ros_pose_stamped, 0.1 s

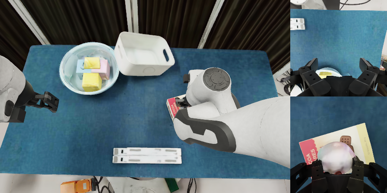R 492 -151 69, 14 1 -99, 10 -100 0, 47. L 352 329 293, 0 0 -100, -8 100 0, 85. Camera 186 7 859, 38 3 -92, 9 -100 1
right_pose: {position: {x: 0.4922, y: -0.1509, z: 0.0693}, orientation: {x: -0.996, y: -0.049, z: -0.072, w: 0.004}}
right_gripper: {position: 0.0470}
left_pose: {position: {x: 0.3519, y: 0.3285, z: 0.2935}, orientation: {x: 0.042, y: -0.999, z: 0.000, w: 0.002}}
left_gripper: {position: 0.0850}

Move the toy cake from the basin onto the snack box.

right_pose: {position: {x: 0.4875, y: -0.1553, z: 0.0655}, orientation: {x: -0.997, y: -0.044, z: -0.070, w: 0.003}}
right_gripper: {position: 0.0072}
